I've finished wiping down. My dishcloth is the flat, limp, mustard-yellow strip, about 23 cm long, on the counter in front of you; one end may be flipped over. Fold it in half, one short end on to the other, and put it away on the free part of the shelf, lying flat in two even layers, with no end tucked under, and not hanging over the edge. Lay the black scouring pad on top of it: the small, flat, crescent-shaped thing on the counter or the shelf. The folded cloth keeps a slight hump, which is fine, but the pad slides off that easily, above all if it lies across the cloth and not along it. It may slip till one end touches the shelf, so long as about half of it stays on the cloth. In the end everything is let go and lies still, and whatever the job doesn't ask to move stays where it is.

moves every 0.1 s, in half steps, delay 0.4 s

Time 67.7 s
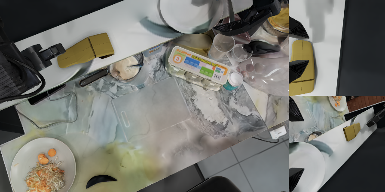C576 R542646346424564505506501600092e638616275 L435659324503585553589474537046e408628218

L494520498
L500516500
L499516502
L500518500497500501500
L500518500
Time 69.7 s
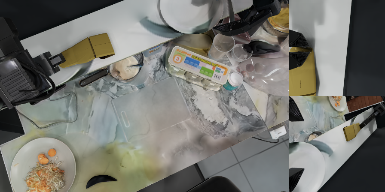C576 R542646346424564505506501600092e638616275 L434670324500586552590478537009e407628216

L501504498
L501504498
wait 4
L502484501
L501464503
L506430506
L511404512
L523390518
L530390523
L544392527e518428535
L551396530e522422535
L559402532
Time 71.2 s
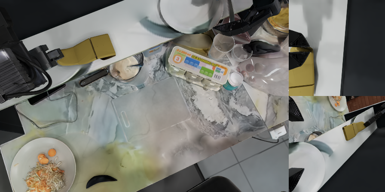C576 R542646346424564505506501600092e638616275 L436661324500587549590478538009e408625219

L570410536
L575432533
L570446530e538444532
L561458527e532442523
L558460528
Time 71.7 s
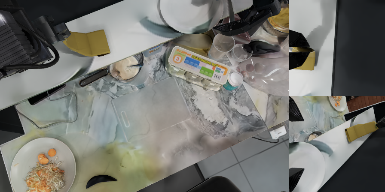C576 R542646346424564505506501600092e638616275 L446639329500587550590478538009e413611228

L566468530
L563478525
L563488525
L566494528e542474525
L558498523e536472518
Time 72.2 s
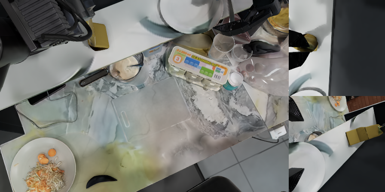C576 R542646346424564505506501600092e638616275 L463629336500586550590478538009e422600237

L549502523
L551508523
L541508516
L526518511
L516524509
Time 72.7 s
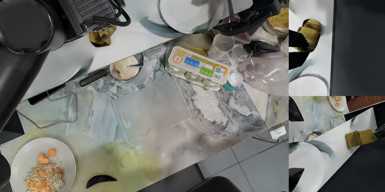C576 R542646346424564505506501600092e638616275 L478629342500586550590478537009e432596244

L519530506
L518518504e504496501
L506514500e497492497
L496506499
L494504500
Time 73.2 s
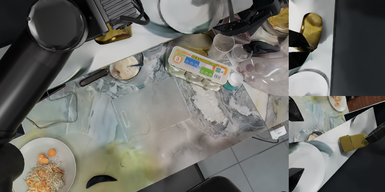C576 R542646346424564505506501600092e638616275 L486635346499586551590478538009e437597248

L496506501
L496508499
L496508499
L496506501
hold
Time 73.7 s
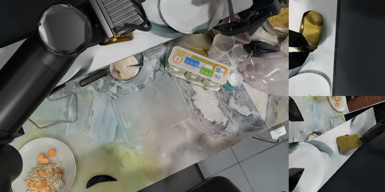C576 R542646346424564505506501600092e638616275 L487639346500586551590478537009e436598247

L499496502
L502492501
L502492501
L501492503
L499494502
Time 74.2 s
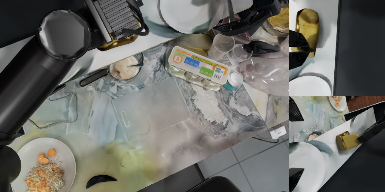C576 R542646346424564505506501600092e638616275 L486643346500586550590479537009e435600247

L499496502
hold
hold
hold
hold
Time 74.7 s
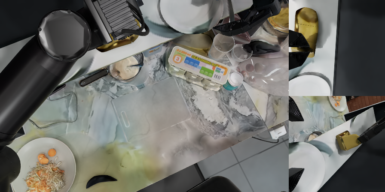C576 R542646346424564505506501600092e638616275 L486642346500586551590478537009e435599247

hold
L473502491
L448506485
L430520481
L432532482
L456528485
L460534487
L458540486
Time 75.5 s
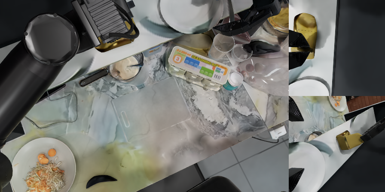C576 R542646346424564505506501600092e638616275 L480642344500586552590478537009e430600244

L462536487
L474536489
L480538489
L477542488
L484532491
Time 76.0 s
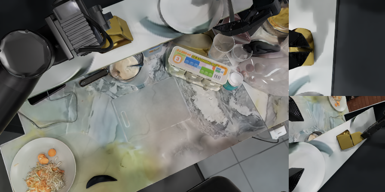C576 R542646346424564505506501600092e638616275 L468649342500585552590477537008e422604238

L490528492
L494526494
L496526494
L497522497
L497520497
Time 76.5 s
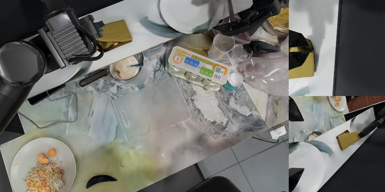C576 R542646346424564505506501600092e638616275 L463656340500585552590477538008e419607235

L495520496
L495520496
L497516495
L499510496
L501506496
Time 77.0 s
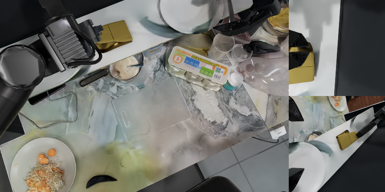C576 R542646346424564505506501600092e638616275 L461660340500586552590478537008e418608234

L501506498
L501506498
L501506498
hold
hold
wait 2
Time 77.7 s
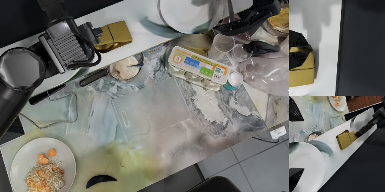C576 R542646346424564505506501600092e638616275 L461661339500586552590478537008e418609234

L502500501500500500520
L500500500500500500520
L500500500500500500517
L500500500500500500507
hold
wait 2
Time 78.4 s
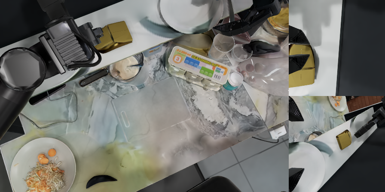C576 R542646346424564505506501600092e638616275 L461662339500586551590478537023e418609234

hold
L503480492502508501505
L503462484506516502505
L501450458513532504510
L501454433518544508508
L497476408520550509508
L499492396522554509505
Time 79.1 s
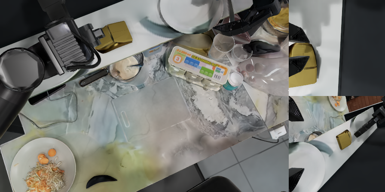C576 R542646346424564505506501600092e638616275 L461661338502586552592478534029e416609232

L495504387522554509506e447534386
L496506385520554509505e459538383
L497518387520554509507
L496528391520554509505
L494546391518552508506
